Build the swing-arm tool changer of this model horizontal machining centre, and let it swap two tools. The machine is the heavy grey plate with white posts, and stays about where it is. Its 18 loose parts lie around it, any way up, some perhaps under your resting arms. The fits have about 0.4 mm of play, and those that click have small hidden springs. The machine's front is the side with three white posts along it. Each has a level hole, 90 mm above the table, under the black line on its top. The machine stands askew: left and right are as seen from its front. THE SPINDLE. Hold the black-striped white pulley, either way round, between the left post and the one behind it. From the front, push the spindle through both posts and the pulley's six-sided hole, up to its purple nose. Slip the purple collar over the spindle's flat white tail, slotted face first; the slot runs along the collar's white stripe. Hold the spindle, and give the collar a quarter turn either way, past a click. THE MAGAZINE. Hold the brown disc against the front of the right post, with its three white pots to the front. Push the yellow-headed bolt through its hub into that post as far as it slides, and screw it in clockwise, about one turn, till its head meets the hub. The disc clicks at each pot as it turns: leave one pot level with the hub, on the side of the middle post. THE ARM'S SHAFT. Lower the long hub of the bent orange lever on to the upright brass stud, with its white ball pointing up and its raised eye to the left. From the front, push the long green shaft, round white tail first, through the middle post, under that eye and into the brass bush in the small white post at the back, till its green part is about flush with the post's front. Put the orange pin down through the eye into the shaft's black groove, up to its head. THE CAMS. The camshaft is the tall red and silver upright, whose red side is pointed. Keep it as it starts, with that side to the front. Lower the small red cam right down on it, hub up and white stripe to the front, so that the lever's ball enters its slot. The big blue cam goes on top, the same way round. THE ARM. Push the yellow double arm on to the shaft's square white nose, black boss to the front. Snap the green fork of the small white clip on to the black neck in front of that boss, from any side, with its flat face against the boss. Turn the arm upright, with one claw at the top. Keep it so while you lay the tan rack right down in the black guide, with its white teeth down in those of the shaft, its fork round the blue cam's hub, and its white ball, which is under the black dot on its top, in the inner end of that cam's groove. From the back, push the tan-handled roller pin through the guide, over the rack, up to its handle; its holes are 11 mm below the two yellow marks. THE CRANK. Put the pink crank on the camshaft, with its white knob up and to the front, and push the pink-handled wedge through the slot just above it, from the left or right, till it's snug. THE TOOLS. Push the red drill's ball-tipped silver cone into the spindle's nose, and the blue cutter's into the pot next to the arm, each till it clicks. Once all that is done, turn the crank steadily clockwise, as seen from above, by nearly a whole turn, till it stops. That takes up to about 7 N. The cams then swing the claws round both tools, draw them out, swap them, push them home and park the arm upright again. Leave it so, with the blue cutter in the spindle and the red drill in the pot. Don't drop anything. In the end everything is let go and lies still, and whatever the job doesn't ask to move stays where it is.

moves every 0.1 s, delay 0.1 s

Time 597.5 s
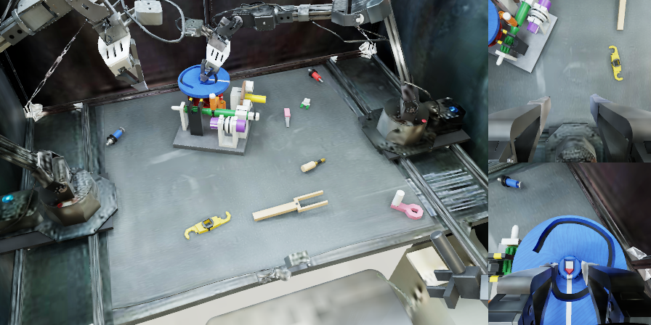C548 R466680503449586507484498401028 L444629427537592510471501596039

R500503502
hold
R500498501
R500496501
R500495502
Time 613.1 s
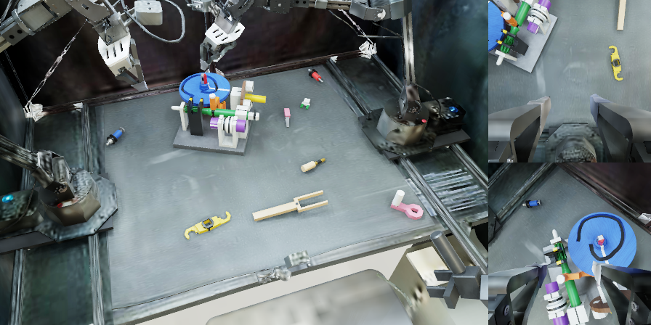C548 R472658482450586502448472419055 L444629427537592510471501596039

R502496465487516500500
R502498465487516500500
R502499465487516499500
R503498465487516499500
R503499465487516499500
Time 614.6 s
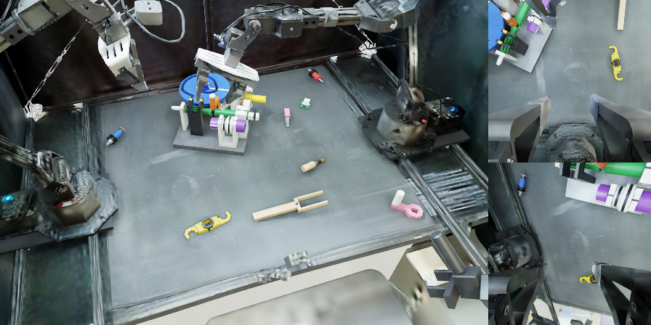C548 R475657439454588488411455505055 L444629427537592510471501596039

R499501464489517496500
R499502465489516495500
R500502465489516495500
R500502465489517495500
R500502464490517495500
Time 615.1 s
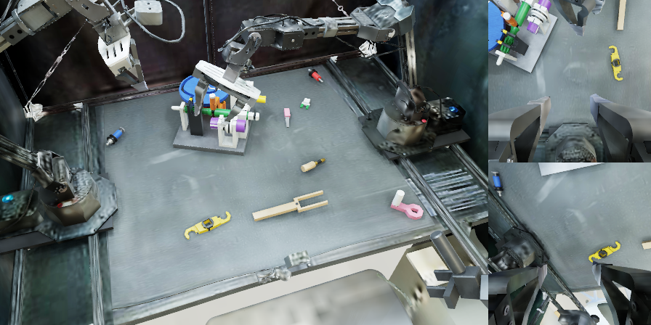C548 R475657425457589485414465538055 L444629427537592510471501596039

R500502463490517494500
R500502475494510496500
R499501478495509497500
R498500480494510497500
R499501479494511496500
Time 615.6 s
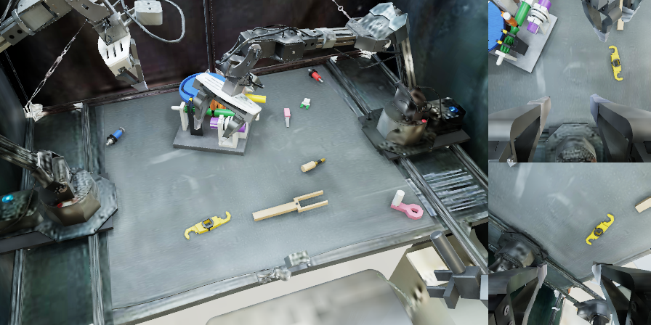C548 R475657414460590482422477558055 L444629427537592510471501596039

R500501484496506497500
R500501487497505498500
R499501488497506498500
R499502488497506498500
R500502488498505498500
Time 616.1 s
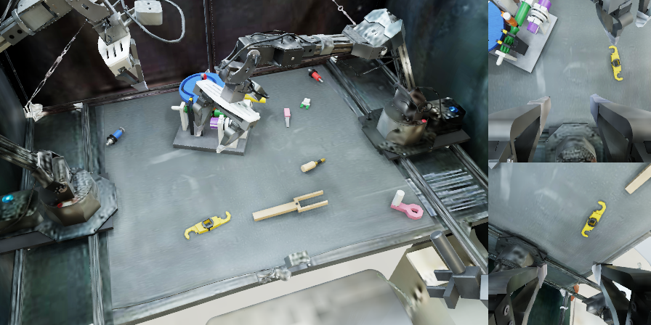C548 R476658408462590481428483567055 L444629427537592510471501596039

R500501489498504499500
R500501489498504499500
R499501490498504498500
R499501492498503499500
R499501496
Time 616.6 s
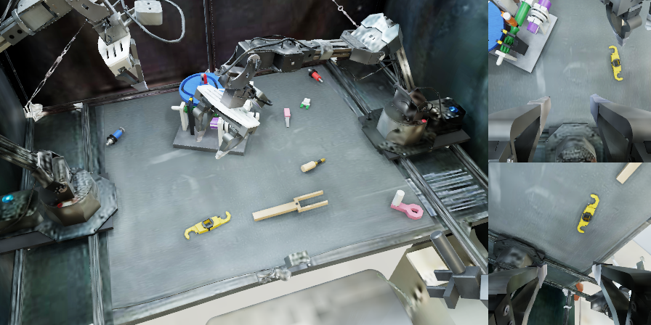C548 R476658405463591481432487572055 L444629427537592510471501596039

R499501497
R500501498
R500501498
R500501498
R500501498
R500501498
R500501498
R500501498
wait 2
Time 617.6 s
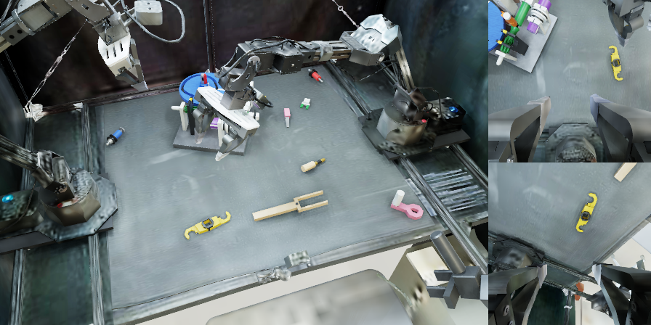C548 R476658404462591480432488572055 L444629427537592510471501596039

R500506491498505498500
R500512482495510496500
R501523478494510496500
R501530479495508497500
R500539487497506497500
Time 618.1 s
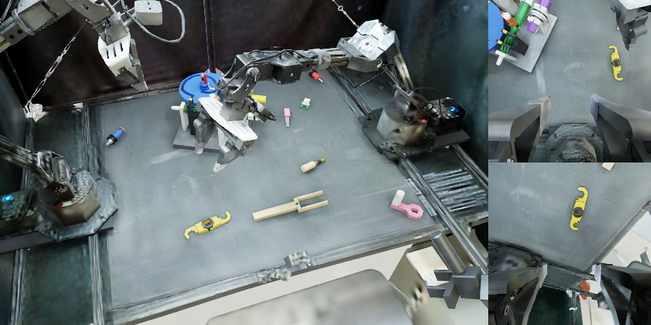C548 R475665397463590479442495581055 L444629427537592510471501596039

R500546494499504497500
R501544497500502498500
R501544499
R502545499500501498500
R503546499
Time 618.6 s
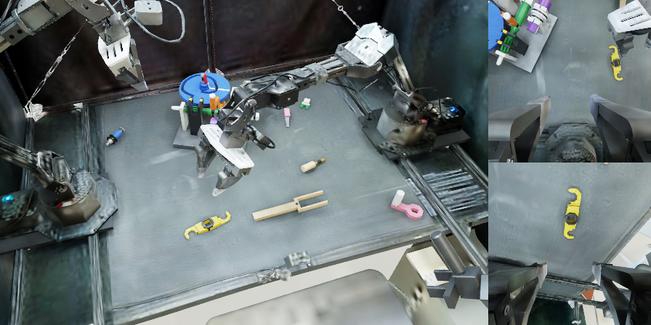C548 R475682395464591479444497583055 L444629427537592510471501596039

R503545500500501498500
R503540500
R504535500
R504529501500501499500
R504523501
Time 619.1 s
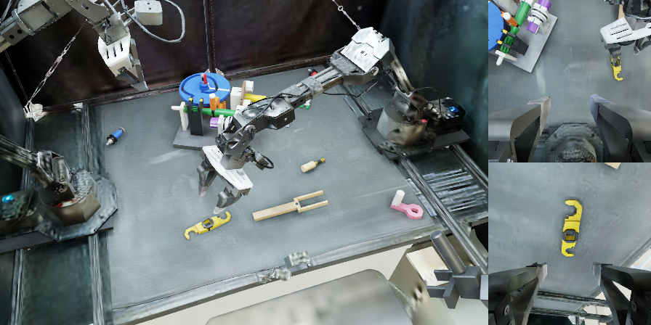C548 R475695395464591478445498584055 L444629427537592510471501596039

R503519501
R503516501
R504515501
R504515501
R504512501
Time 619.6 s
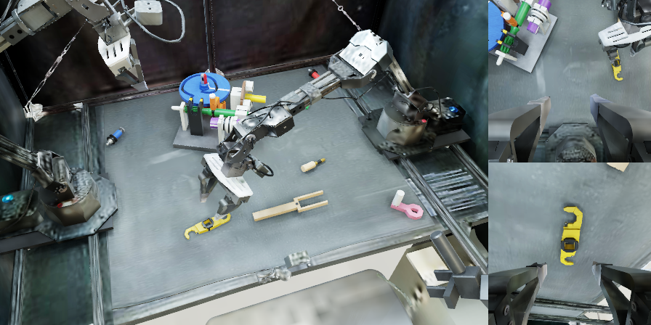C548 R475700394464591478446498584055 L444629427537592510471501596039

R504511502
R504511502
R503511502
R504510502
R504507502
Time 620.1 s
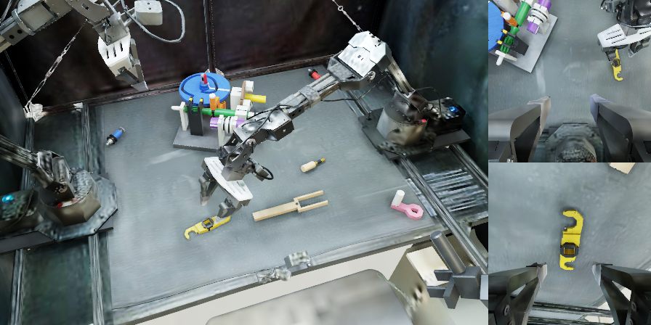C548 R475703394464591478446498584055 L444629427537592510471501596039

R504506502
R503505502
R504505502
R502503501
R502503501
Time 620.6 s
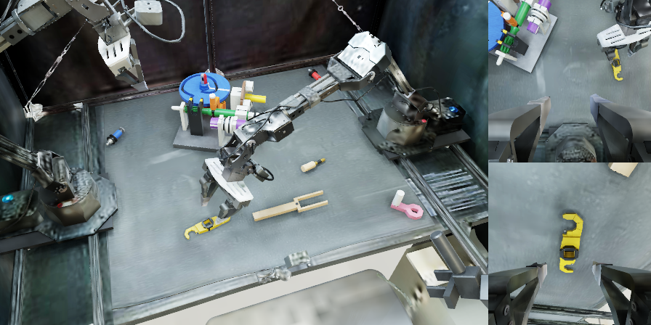C548 R475704395464591479446498584055 L444629427537592510471501596039

R502503501
R502502501
R502502501
R502501501
R502501501
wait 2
R500504500
R499508500
R498514499
R497514498
R497511498500500499500
R496507498
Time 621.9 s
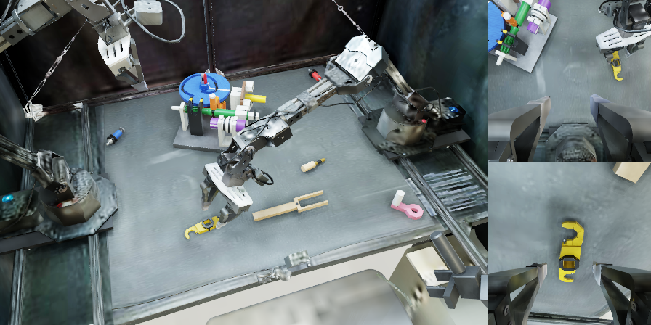C548 R475710394466592479446499584055 L444629427537592510471501596039

R495505497
R494504497
R495503497
R495501497
R495500497
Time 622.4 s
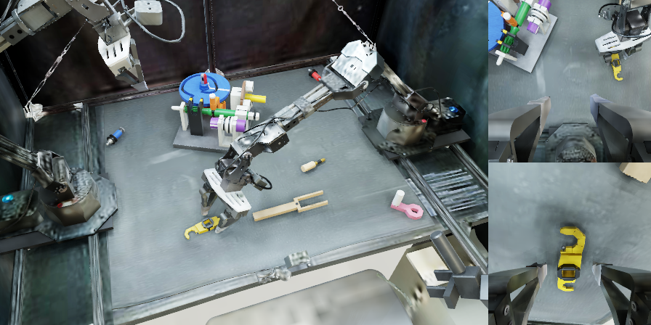C548 R475713394467592480446499584055 L444629427537592510471501596039

R495500498
R496499498
R496497498
R497497498
R497498499
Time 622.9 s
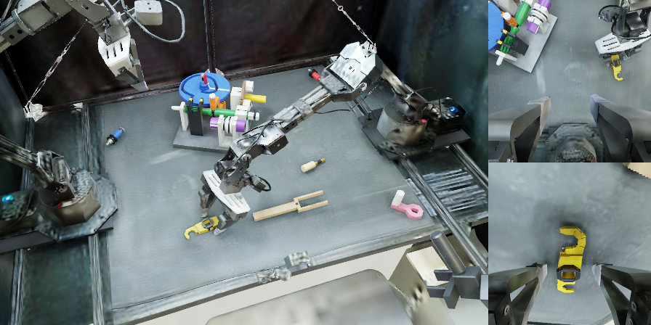C548 R474714393466592479446499584055 L444629427537592510471501596039

R497497499
R498498499
R498498499
R498498499
R498498499
R498498499
R498498499
R498498499
R498498499
R498497499
hold
R499498500
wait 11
R500500500500501500460
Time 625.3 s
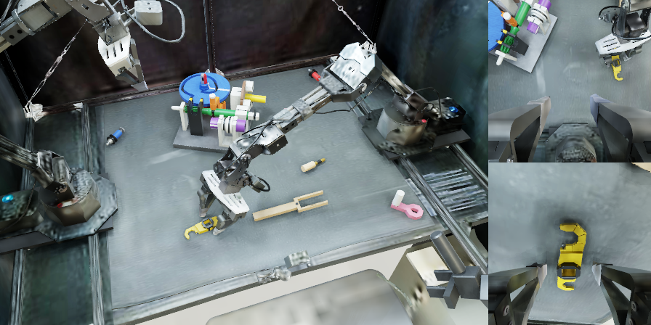C548 R473713393466592479446499584055 L444629427537592510471501596039

R500500500500501500460
R500500500500500500460
R500500500500500500472
R500500500500500500472
R500500500500500500472
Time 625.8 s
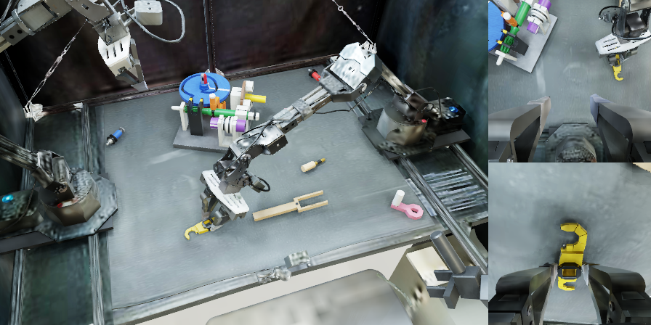C548 R473713393466592479446499584029 L444629427537592510471501596039

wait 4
R500493500
R500487500
R499475499
R498464499
R497461498
R497466499
R497474499
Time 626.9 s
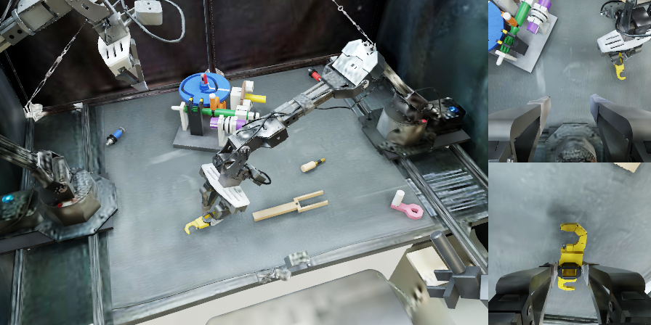C548 R474706393468592480446499584029 L444629427537592510471501596039

R497478499
R497481499
R497484499
R497485499
R497486499
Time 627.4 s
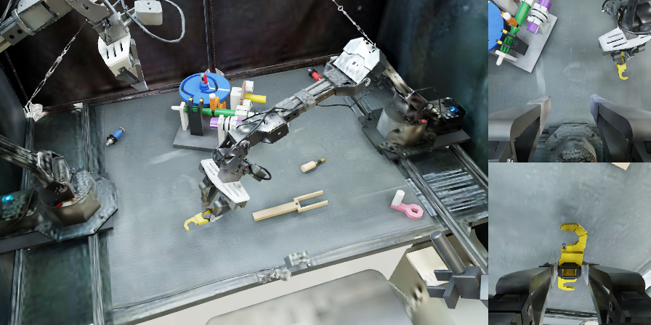C548 R474703393468592480445499584029 L444629427537592510471501596039

R498487499
R497487499
R497487499
R497488499
R497488499
R498489499
R498489499
R498489499
R498489499
R498489499
R498489499
R498489499
R498491499
R499495499
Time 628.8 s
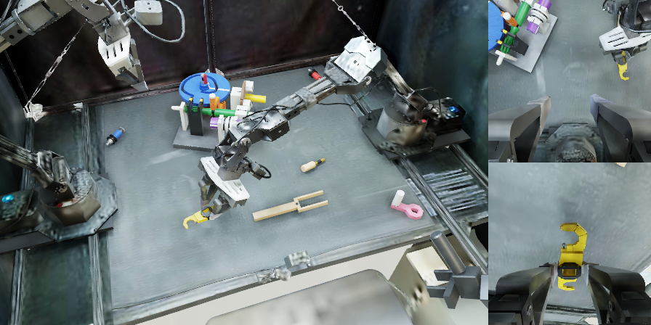C548 R474701393466592479446499584029 L444629427537592510471501596039

R499497500
R499497500
R499498500
R499498500
R499498500
R499498500
R499498500
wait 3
R502498503500497502490
R504496507501493503490
R508496514502487505490
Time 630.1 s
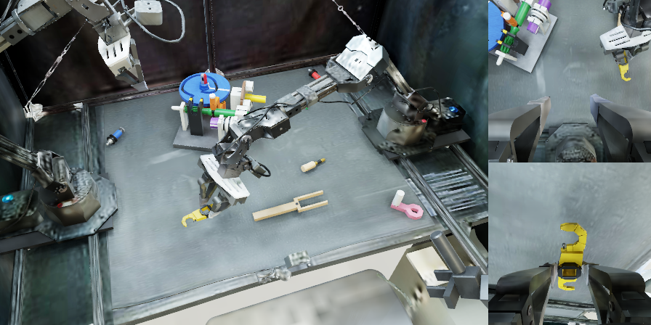C548 R473698393464590478443497582029 L444629427537592510471501596039

R512498519503483506490
R512497525503482508490
R512498527503483509490
R513499527504484510490
R514499526505484510490
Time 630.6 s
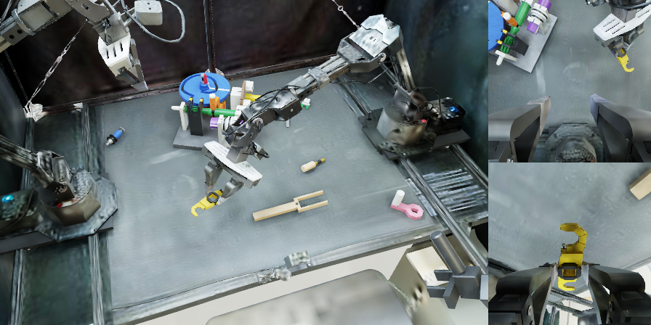C548 R478693400457586470423483562029 L444629427537592510471501596039

R515500526506484510490
R515501527507485510490
R515502527509486511490
R515505528510486511490
R515508528511487511490
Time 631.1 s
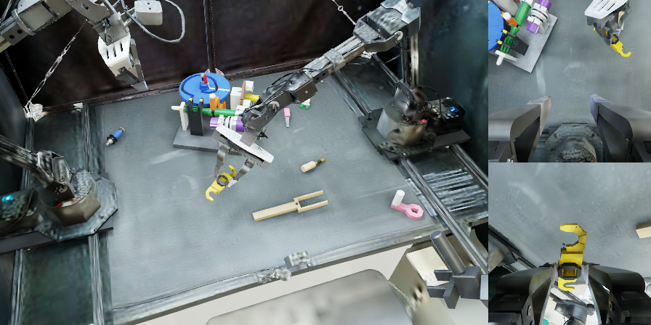C548 R484688410448579468416459536029 L444629427537592510471501596039

R515509528512488510490
R515510528513488510490
R515511527514488510490
R516513527515488510490
R515513527515488510490
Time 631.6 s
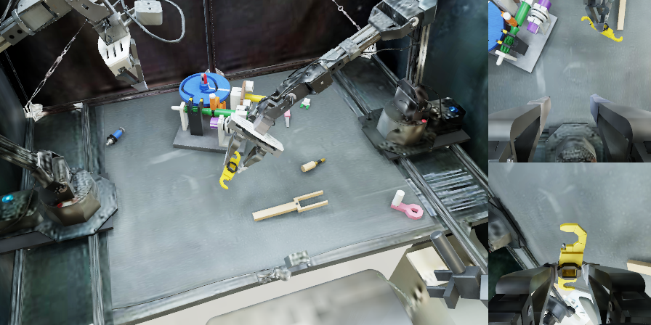C548 R489687419439574471421440514029 L444629427537592510471501596039

R515514528516488510490
R515514528516489510490
R516514528516489510490
R516514527517489509490
R516514527517490509490
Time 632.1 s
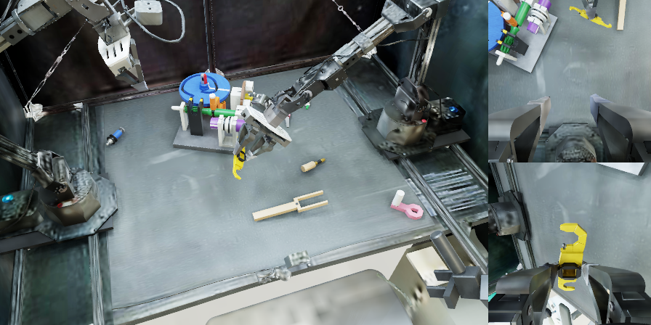C548 R494686429429566475436425483029 L444629427537592510471501596039

R516514527518489509490
R516515527519489509490
R516515527519490508490
R516515527519491508490
R517515526519493507490
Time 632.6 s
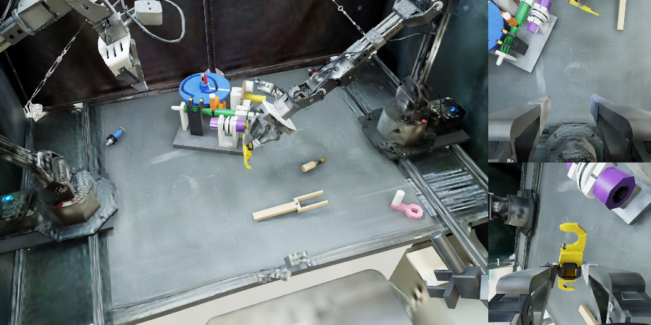C548 R499686438423560479454424455029 L444629427537592510471501596039

R516515526518494507490
R517516527517494506490
R517516527519494506490
R517516527521493506490
R517516525521494505490
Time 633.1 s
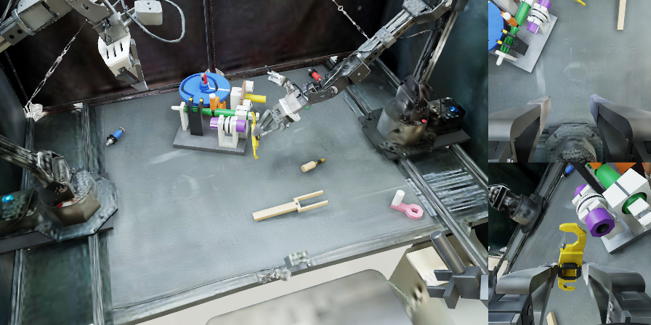C548 R504686447416552485472433431029 L444629427537592510471501596039

R516515525520495505490
R516516525521496504490
R516516525521497503490
R517515524522498502490
R516515524522499501490
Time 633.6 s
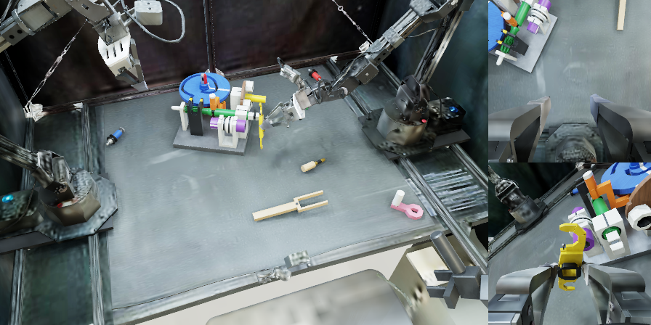C548 R509685456411544494485456411029 L444629427537592510471501596039

R516516524522500500490
R517517523522501499490
R515517522521501498490
R513517519521501497490
R509518517519501496490
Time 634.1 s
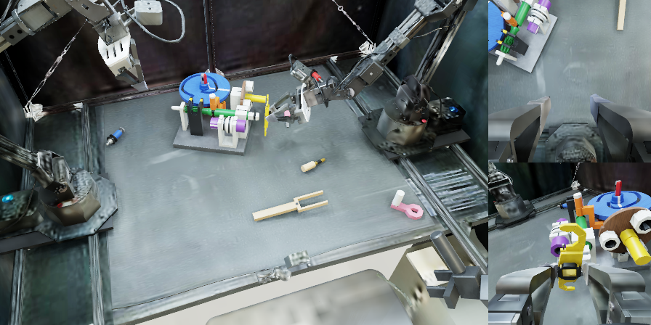C548 R513685465408539508486486402029 L444629427537592510471501596039

R507519515517501495490
R503521511511501494490
R500522507506501495490
R498521505503500495490
R496517504502500496490
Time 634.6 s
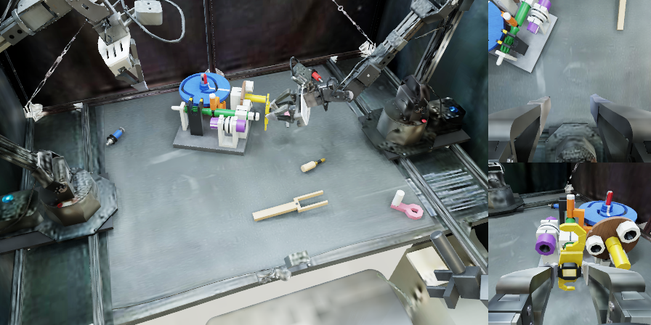C548 R512687469409539514485500401029 L444629427537592510471501596039

R496516504502501496490
R496517505501501496490
R497516504501501496490
R498516505501501496490
R500516504501501496490
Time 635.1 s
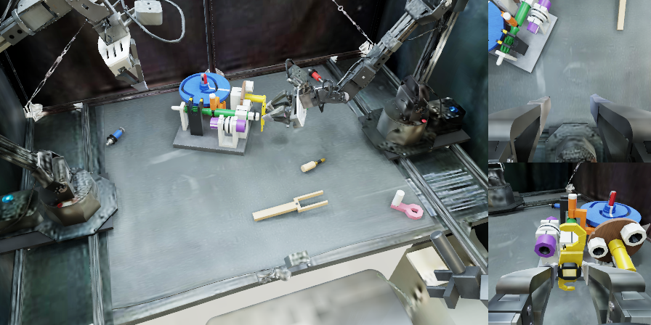C548 R510687469409539514486501401029 L444629427537592510471501596039

R502516504501501496490
R502515504501501496490
R502515504501501496490
R502514504501501496490
R502514504501501496490
R503515504501501496490
R503514504501501497490
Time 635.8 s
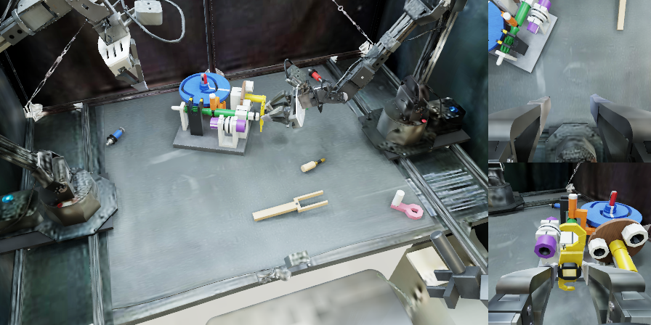C548 R509687469409539514486501401029 L444629427537592510471501596039

R503514504501501497490
R503515504501501496490
R503516504501501496490
R503516504501501496490
R503516504501501496490
R504516504501501496490
R503515504501501496490
R503512504500501497490
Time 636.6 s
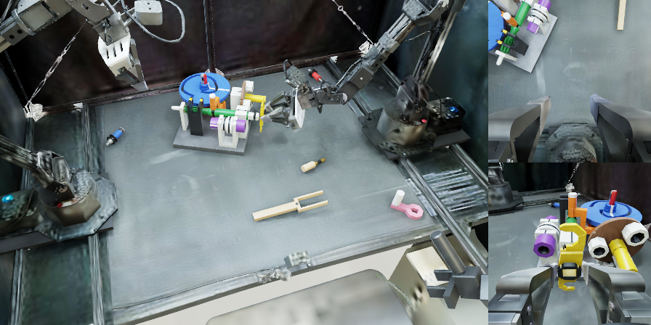C548 R509688469409539514486502401029 L444629427537592510471501596039

R503511504500501497490
R503510503501501497490
R503510502501501497490
R503510502501500497490
R503510502501500497490
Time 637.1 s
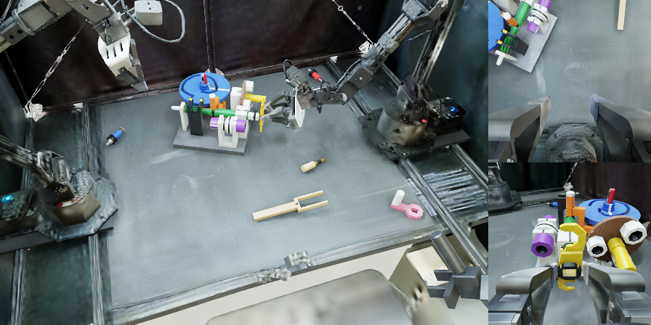C548 R509688470409540515485501401029 L444629427537592510471501596039

R503510502501500497490
R503510502501500497490
R503510502501500497490
R503510502
R503510502
R503510502501500497490
R503510502501500497490
R503510502
R503510503
R503510503
R503510503
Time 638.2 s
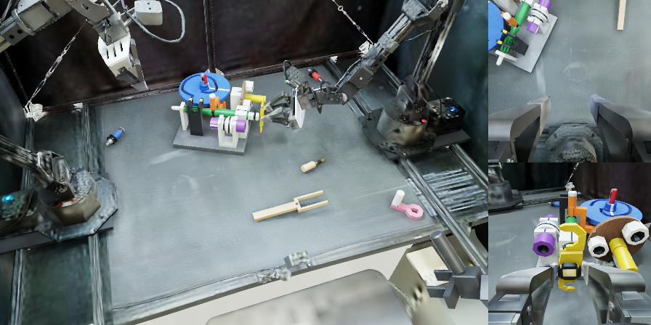C548 R509689469409540514486502401029 L444629427537592510471501596039

R503510503
R503510503
R503510503
R504511503500501497490
R504513503500502497490
R504515503500502497490
R505515503499502497490
R505515503499501497490
R506516503500501497490
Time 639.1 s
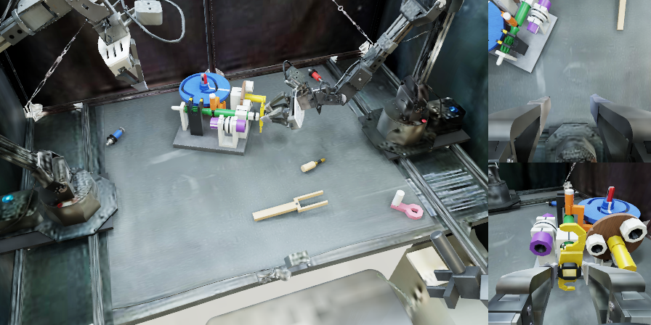C548 R509690470409540515484500401029 L444629427537592510471501596039

R506515503500501496490
R506514503501501496490
R507514502501501496490
R506513503501501496490
R506512502501500497490
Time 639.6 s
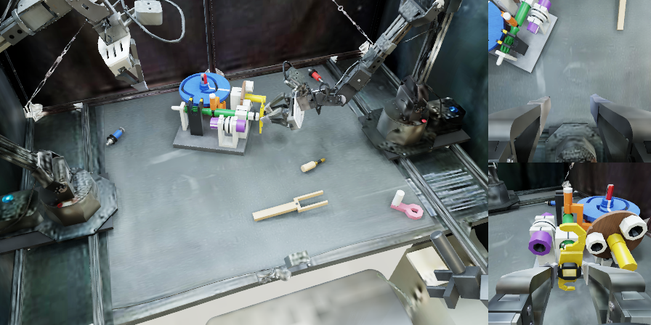C548 R509690470410540516482499402029 L444629427537592510471501596039

R506512502501500496490
R506512502501500496490
R506513502501500496490
R506512502501500497490
R506512502501500497490
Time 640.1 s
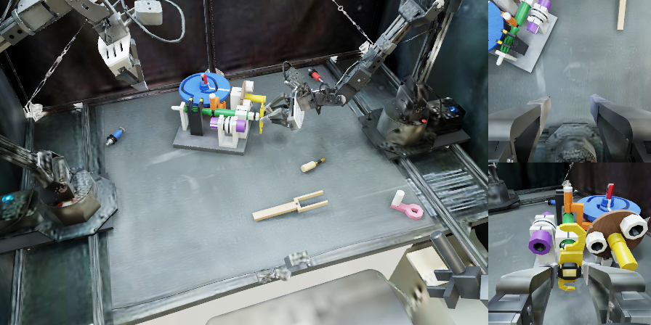C548 R509690470410540515483499401029 L444629427537592510471501596039

R505512502501500497490
R506512502501500496490
R506513502501500496490
R506513502501501496490
R506512503501501497490
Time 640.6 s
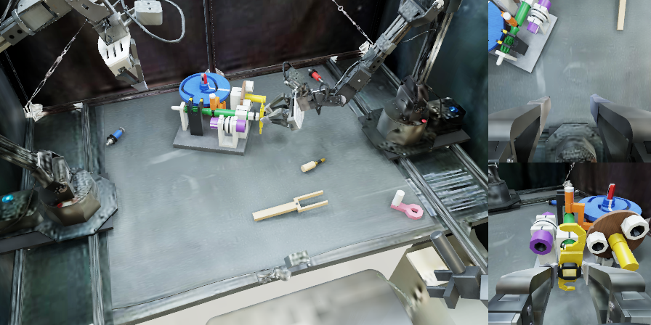C548 R509690470410540515483499401029 L444629427537592510471501596039

R506511502501500497490
R505511502501500497490
R506512502501500496490
R506512502501500496490
R506512502501500496490
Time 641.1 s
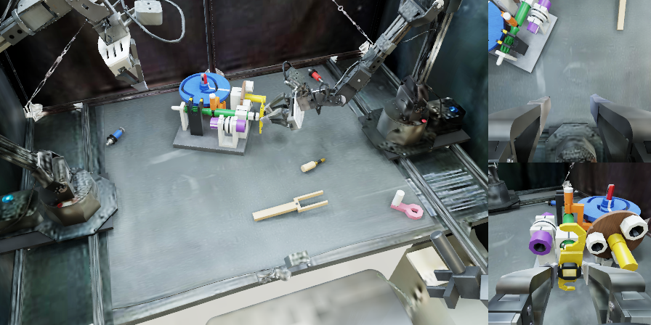C548 R509690470410540515483499401029 L444629427537592510471501596039

R506512502501500497490
R506512502501500497490
R505511502501500497490
R506512502501501496490
R506512503501501496490
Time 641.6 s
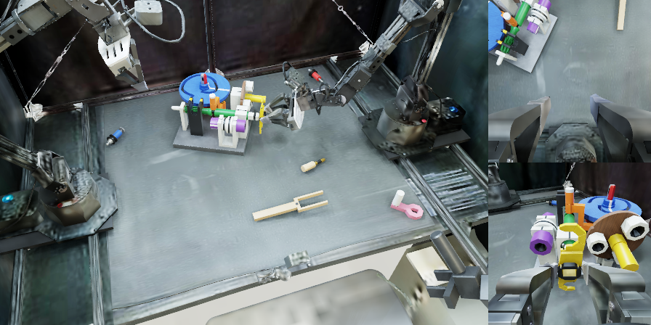C548 R509690470410540515483499401029 L444629427537592510471501596039

R506512502501500496490
R506513502501500496490
R507513502501500497490
R507513502501500497490
R508514502501500496490
